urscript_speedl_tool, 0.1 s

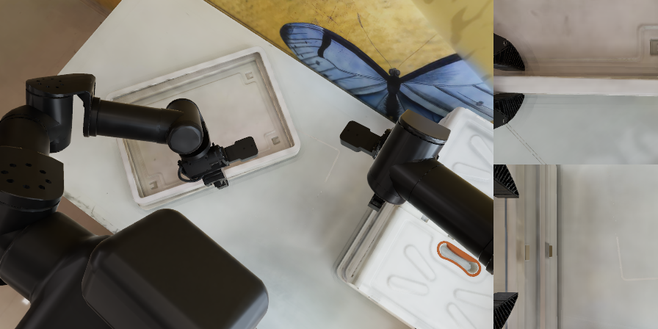R 333 932 129, 18 98 -12, 57 -1 82, 105. L -75 1123 183, 12 99 1, 35 -4 -94, 27. Camera 1157, 0 98 19, 100 0 0

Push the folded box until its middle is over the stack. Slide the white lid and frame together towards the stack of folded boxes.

speedl(in_tool([0.000, 0.000, 0.000, 0.00, 0.00, 0.00]), a=5) # right
rq_move(1) # right
speedl(in_tool([0.028, 0.085, 0.009, -0.11, -0.01, 0.67]), a=5) # left
rq_move(255) # left
